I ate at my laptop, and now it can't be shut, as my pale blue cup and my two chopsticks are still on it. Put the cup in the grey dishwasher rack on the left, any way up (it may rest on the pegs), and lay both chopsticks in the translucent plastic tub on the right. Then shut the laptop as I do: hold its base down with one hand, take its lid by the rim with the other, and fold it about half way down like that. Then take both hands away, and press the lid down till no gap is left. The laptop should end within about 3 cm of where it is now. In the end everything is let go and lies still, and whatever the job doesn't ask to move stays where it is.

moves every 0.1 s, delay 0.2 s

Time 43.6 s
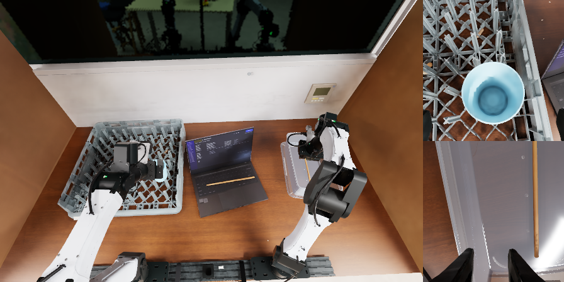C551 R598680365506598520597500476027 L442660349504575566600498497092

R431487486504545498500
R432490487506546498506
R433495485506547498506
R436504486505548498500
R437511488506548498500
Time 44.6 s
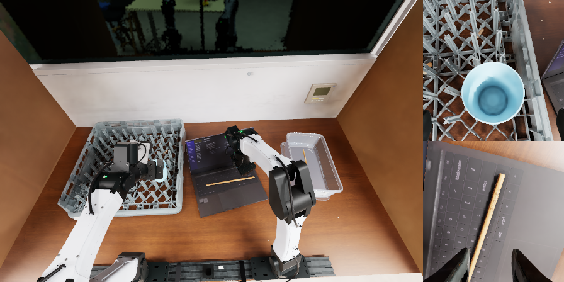C551 R531695351521598502538493408035 L442660349504575566600498497092

R482528511508517498500
R494511510507510498500
R500502507505506498500
R501497504504504497500
R501497504504502497500
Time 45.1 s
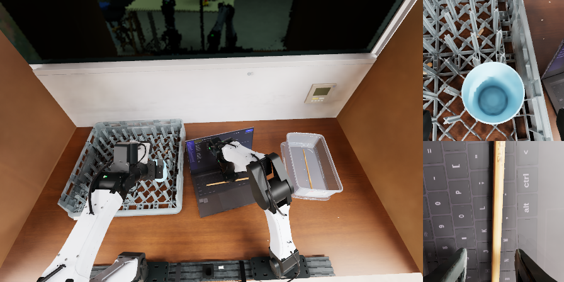C551 R522707352521598502519498402037 L442660349504575566600498497092

R502497504504502497500
R502497503504501497500
R501497502503501497500
R501497501
R501498501
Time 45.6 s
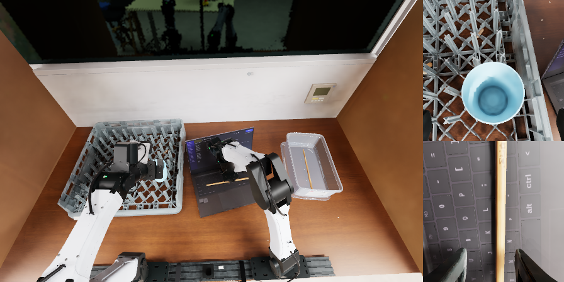C551 R522707353522597503517500401037 L442660349504575566600498497092

R501498501
hold
hold
hold
hold
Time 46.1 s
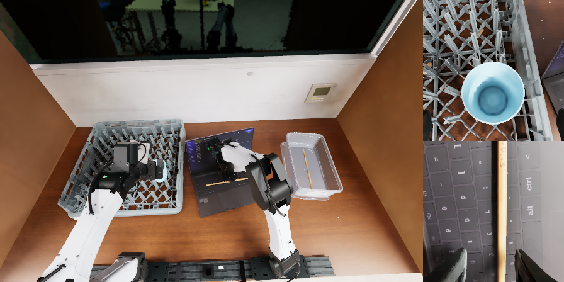C551 R522707354524597505516501401037 L442660349504575566600498497092

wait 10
R500502499499500500500
R500504498
R500507497498500499500
R501509496497500499500
R501512495496500498500
R502514494496500498500
R502517494495500498500
R502519493495500497500
R503520492494500497500
R503520492494500497500
R503520492494500497500
R503520492494500497500
R503520492494500497500
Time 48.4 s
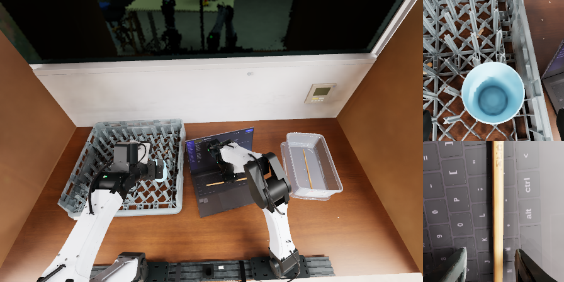C551 R523710353525597502516498401037 L442660349504575566600498497092

R503520492495500497500
R503519492495500498500
R500500500500500500500
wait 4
R500500500
R500500500500500500462
R500500500500500500462
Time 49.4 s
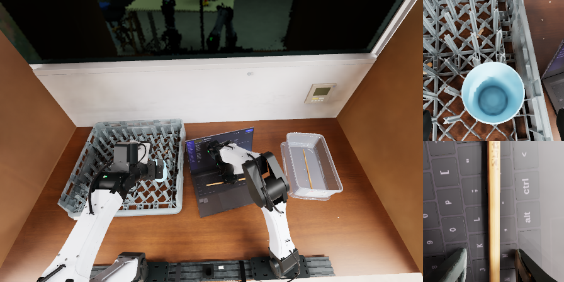C551 R523712352526596500516496401037 L442660349504575566600498497092

R500500500500500500487
R500500500500500500494
R500500500500500500494
R500500500500500500494
hold
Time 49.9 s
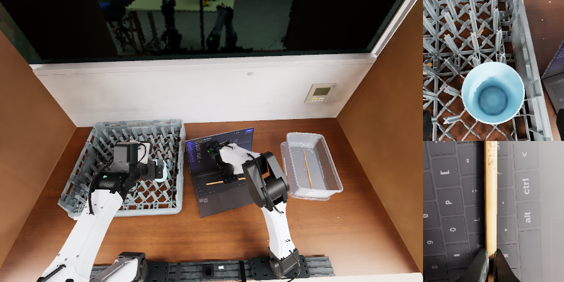C551 R523712352526596501516496401006 L442660349504575566600498497092

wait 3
R498482504505500503494
R496465508509500505494
R509444511511493506494
R523432513511486506494
R543436509506477502494
R560446505500472498494
R567458503497466495494
R567464503496462494494
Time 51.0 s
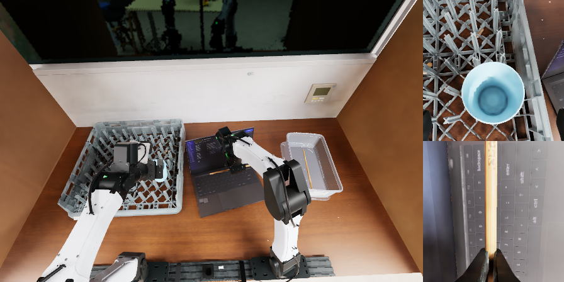C551 R533688358518597518530512405006 L442660349504575566600498497092

R569472505496460494494
R570478507496458494494
R571486510496458495494
R570489513497457496494
R569488518499457496494
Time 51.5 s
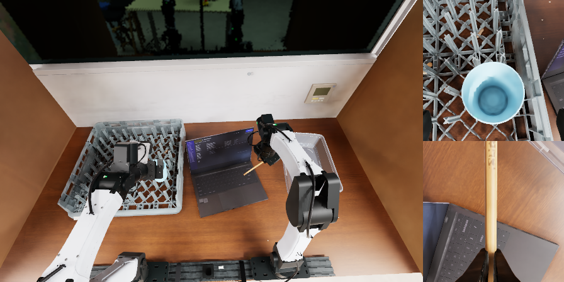C551 R562679360517597518561504421006 L442660349504575566600498497092

R569493520499457496494
R569501520498457496494
R569504519497457497494
R563517519498459498494
R557530519500462498494
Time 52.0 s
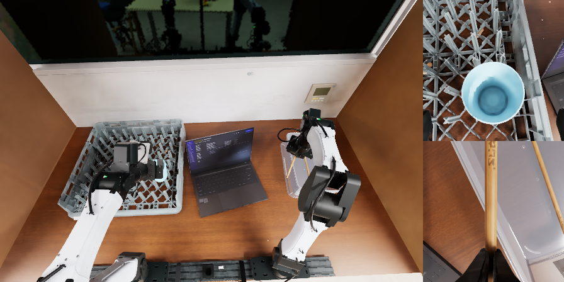C551 R595676365513597521588499453006 L442660349504575566600498497092

R536552514500471499494
R520566512502479500494
R505571503500487502494
R495575496496492504494
R495558494496495504494
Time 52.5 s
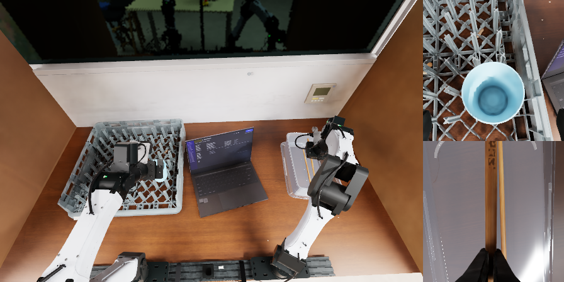C551 R616694373510596526599494486006 L442660349504575566600498497092

R496540494497497504494
R497522497499498503494
R498514498500499503494
R498513497499499504515
R498512497499499504515
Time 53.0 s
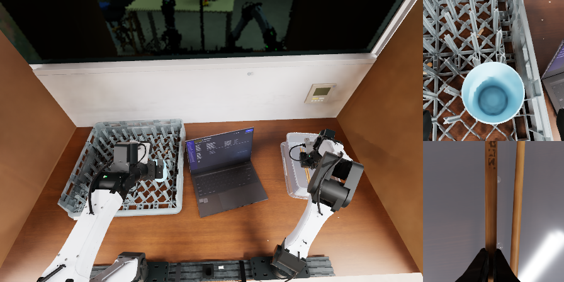C551 R615707372508597524599494489006 L442660349504575566600498497092

R498511498499499503511
R498511498499499503500
R498510498499499503500
R498508498
R500504499
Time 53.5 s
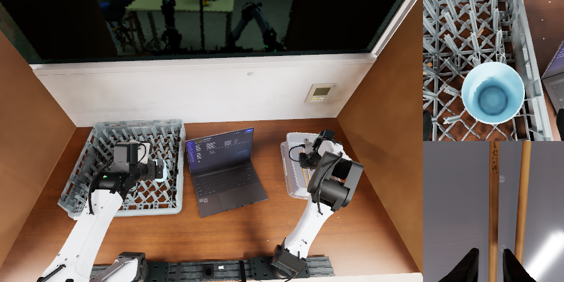C551 R615708372506597524599496491020 L442660349504575566600498497092

hold
hold
hold
hold
hold
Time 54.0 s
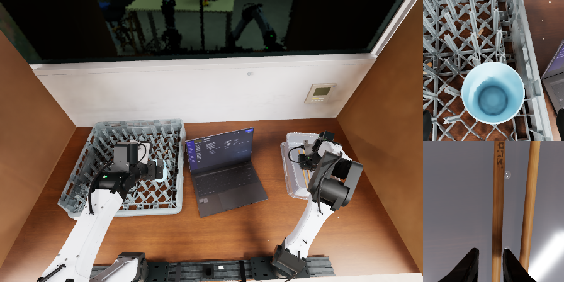C551 R614710371504597524600498491020 L442660349504575566600498497092

R500482500
R500464500
R501437503
R506411512506500496500
R494402508512499495493
R480403499515498495493
R457425483518497496494 L504498506500506499500
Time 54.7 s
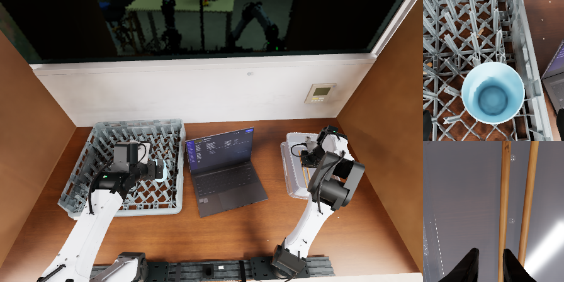C551 R613696369501598518600500491017 L442660349504575566600498497092

R438451473518495498500 L507497512501511497500
R424476464516494500500 L513495522502521494493
R422487462515495502500 L520489531504528492493
R425493461515496502500 L525484535506534490491
R427495461516496502500 L529482535507538489494
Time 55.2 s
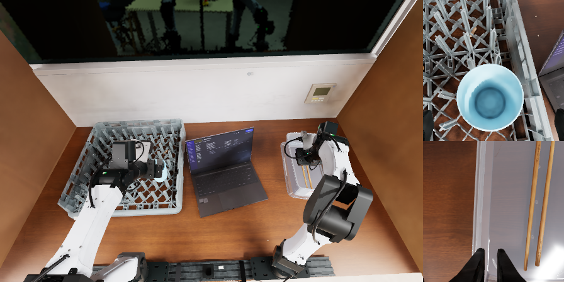C551 R594679360504593537600497498011 L443662352512576564599494488088

R432508462516497503495 L530482534508539488492
R438521463515498503495 L531483531508540488494
R448539465513499502500 L532485528509540488492
R455549468512500502500 L531486528510539487494
R469556475508502501496 L532490525511539487492
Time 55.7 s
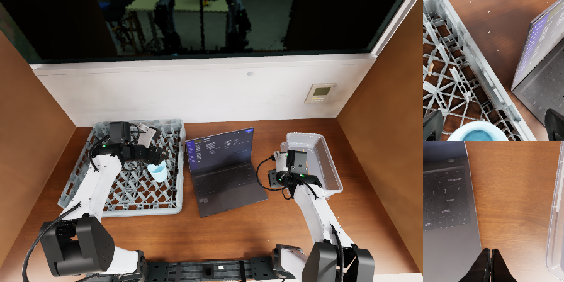C551 R561687346495580560599498511003 L453659365550571550582481446073

R479559482505504501500 L531493524512538486494
R492548489501505500500 L532497520512537486492
R499540490497505499500 L533499519513536486495
R503525496499505499500 L529498515514530487500
R502519499500504499500 L526497512515525489500
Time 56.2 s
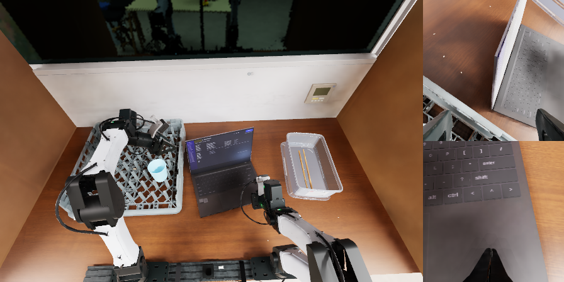C551 R551709339493575566599498513000 L462660371576561522549470418060

R501512497 L518494507512516492500
R501511493497502499500 L513493506511510494500
R500500500500500500500 L500500500500500500500
R500500500 L500500500500500500500
R499500499
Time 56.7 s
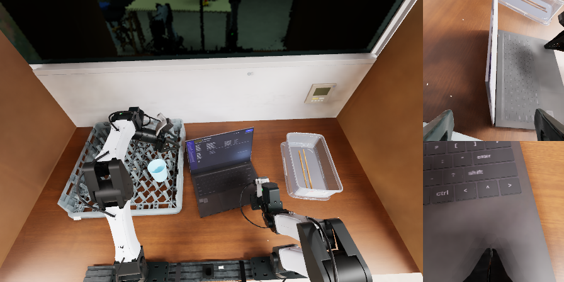C551 R551711341494572569599498511000 L466661373583555513531476408060

L503499499
L503499499
L512499504501503496494
R500501499 L521499509502505493494
R500502499 L532506512502505493486
R500503499 L541514513502504493489
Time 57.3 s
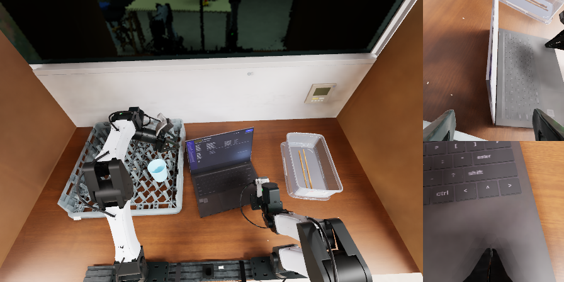C551 R551711341494572569599498511000 L467661373583555513531476408055

R500503499 L540518507498502495481
R500503498 L535520500493500496486
R500502497 L522512498493499496475
R500503497 L512506497494499497481
R500502497 L506500498496500498479
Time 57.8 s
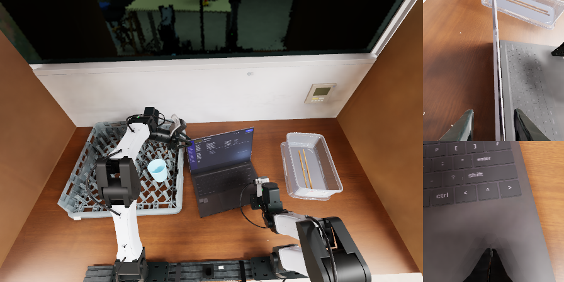C551 R551711342494571570599498511000 L480666377585551512526480405026

R500503497 L504499499498500498487
R500502497 L504498500500501498495
R500502497 L503498500502501499495
R500502498 L504498500502502499495
R500502498 L504498496504502499495
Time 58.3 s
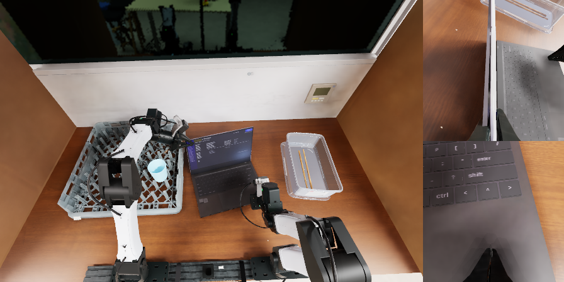C551 R551711342494571570599498511000 L481667377585551511528474407005

R500502498 L505497493506502500495
R500502498 L507496486510502501495
R500502498 L508495480514502503495
R500501498 L509495473517502505495
L510495470519502506495
L511497467520502507495
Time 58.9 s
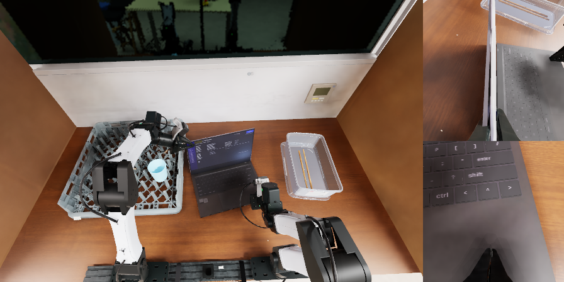C551 R551711342494571570599497511000 L483666372585549518528485405005

L511499466521501507495
L511501464522501508495
L511504464522501508495
L510506465521501508495
L510508466521501508495
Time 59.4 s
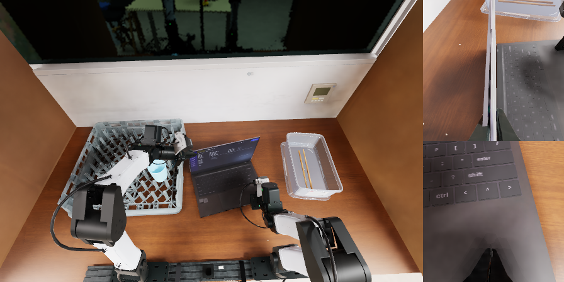C551 R551711342494571570599498511000 L486666360582548530529511405005

L510510467521501508495
L509512468521500508495
L509513470519500507495
L508514472518500507495
L507514477516500506495
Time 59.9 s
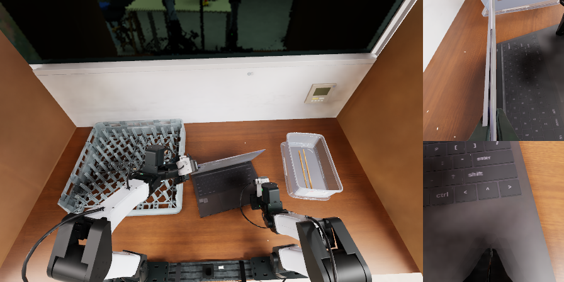C551 R551711342494571570599498511000 L489671348579543544527541413005

L506513480514500506495
L504510485510500505495
L503508489508500504495
L502505493505500503495
L502503496503500502495
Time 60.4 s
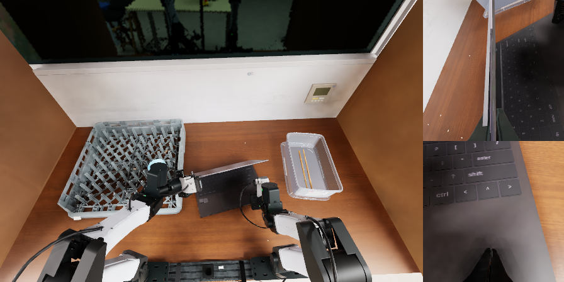C551 R551711342494571570599498511000 L491676340576538552524558422005

L501502498
L501501498
L501501498
L501501498
L501501498
hold
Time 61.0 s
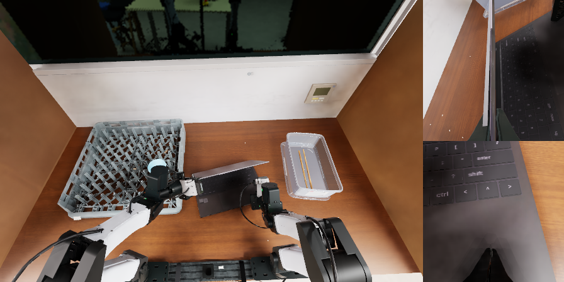C551 R551711342494571570599498511000 L491676340576538553524560424005

hold
hold
hold
L501499500501501501525
L501499499501501501525
R503485494503502500514 L500498500500500500534
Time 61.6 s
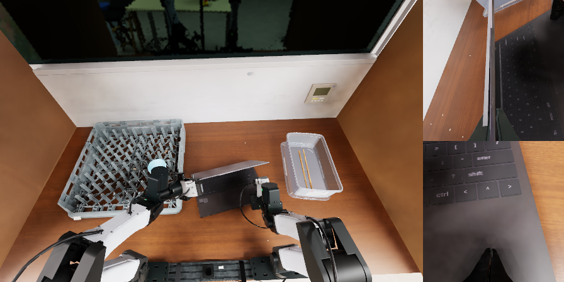C551 R551711342494571570599498511000 L492677339576538553522562425012

R507469488506505500506 L498498502498498499517
R517448487517509500533 L497482492497497499507
R526430495528513501529 L497465482496497499500
R533421500534514501540 L498452496492490501488
R537423498534515501539 L500448518486482503488
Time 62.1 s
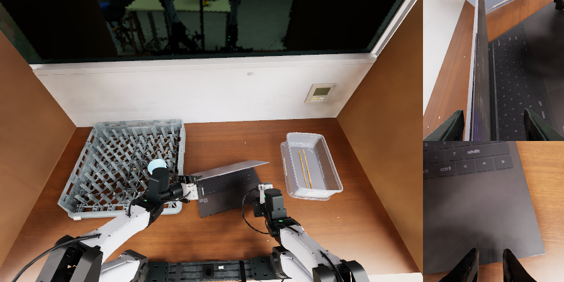C551 R554705332497570571600497508028 L492677335576542551518561423045

R531435499529512500540 L500460535479475505482
R523448498522508499525 L498473542476471507488
R512465500514503498510 L498488542474469508486
R505473502510500498500 L499494540474469508492
R501478504507499499500 L500499537475469508492
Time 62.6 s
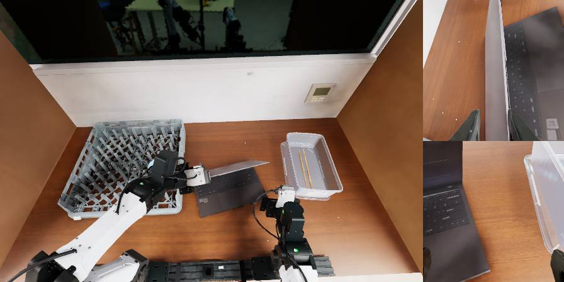C551 R566684330511543590599498489091 L493663337562562548524544413020

R502480503507499499500 L502502535475468508495
R502480503506500499500 L504507532476468508495
R502480503506500498500 L505510531476468508500
R501481503506500498500 L505512528477469508500
R501481503506500499500 L506512528478470508500
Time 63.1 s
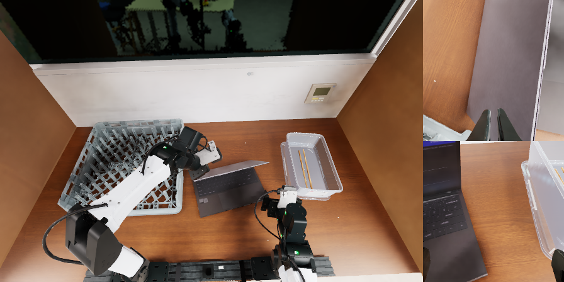C551 R566683330511541591599498489091 L496666346532589533547515413005

R501482503505500499500 L505509523484474506495
R501485502504500500500 L504507520489478504495
R501489502503500500500 L500503514494484502500
R500495501 L499501511498488500500
R499498500 L497502508499491500500
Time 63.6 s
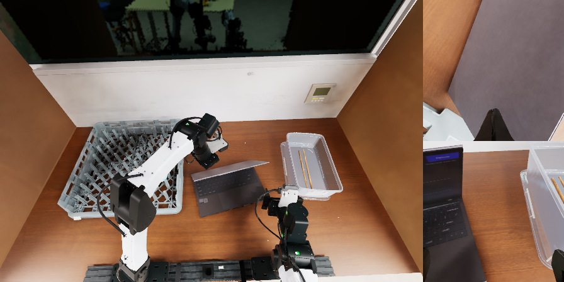C551 R567679331511537592599498489091 L499670351518597517564501424000

L496502507499493501500
L496502507499493501500
L496502507499494501500
L496503506499495501500
L497504504499496501500
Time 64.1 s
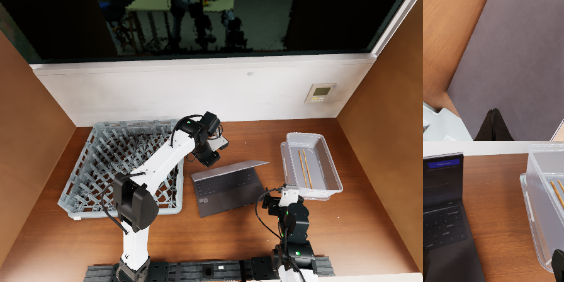C551 R567678331511536593599498489091 L499669352518597517568501427000

L497502503
L498500502
L498499501
L498500501
hold
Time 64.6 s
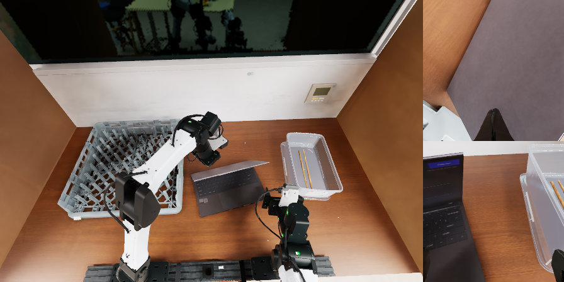C551 R567678331511536593599498489091 L499670353516597517571501429000

hold
L501508490
L505517480
L507523467
L509518460502501499500
L512516457505501495500
L510519457507500494500
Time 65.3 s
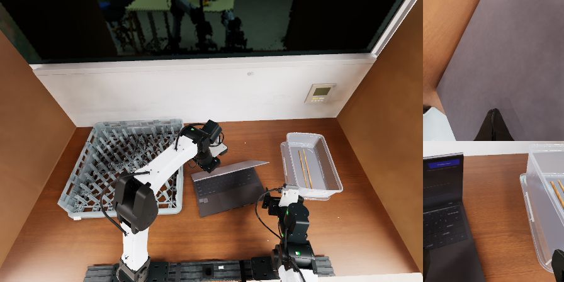C551 R567678331511536593599498489091 L500680347515598516571500430000

L508527455505500494500
L509536453503501494500
L508540458503501494500
L505541463503501494500
L503538469503500495500
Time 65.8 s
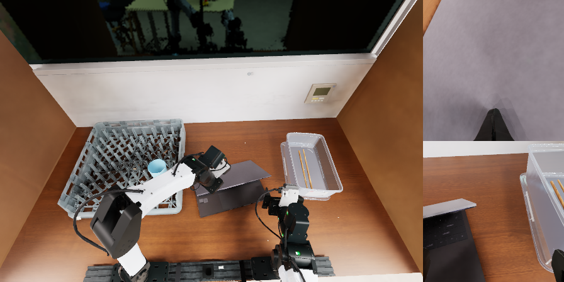C551 R567678331511536593599498489091 L504690337523594527572503430000

L501535473502500496500
L500528479502501497500
L499523483502501497500
L499519486
L498518486500501499500
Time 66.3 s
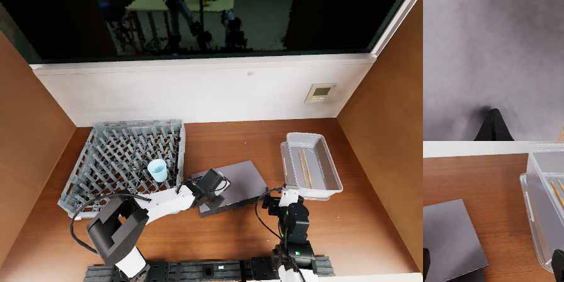C551 R567678331511536593599498489091 L506706330531589533572501431000

L498518487
L498520487
L498520488
L498520488
L498516488
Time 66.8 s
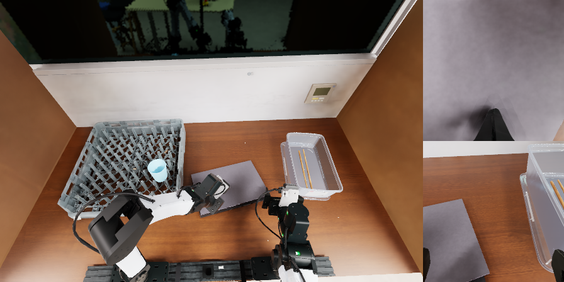C551 R567678331511536593599498489091 L507710329533588534572500431000

L497512488
L497509488
L498509489
L498509489
L498509489
L498507491
